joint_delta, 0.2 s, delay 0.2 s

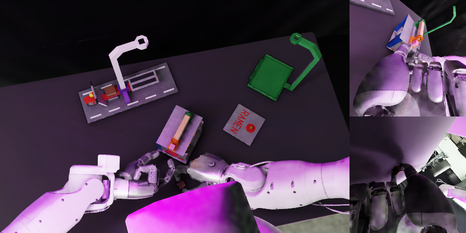R joints 62 -47 -23 105 -96 -28 -14, 277 -11 11, -13 56 -82, -97 -23 0, 24, tips -48 -77 199, -46 -109 198, -28 -77 98, -6 -78 91, 12 -85 82. L joints 62 -60 -2 108 116 -39 -24, 345 28 140, 67 -71 -21, -71 -70 11, 30, tips -47 78 196, -46 115 196, -26 79 99, -6 81 93, 13 87 83. Camera 172 34 1059, 29 -6 -96, -21 -98 0

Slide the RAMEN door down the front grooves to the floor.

R500502500500500500498479t502497499i501504499 L500500500500500500500503t500501500i500499500
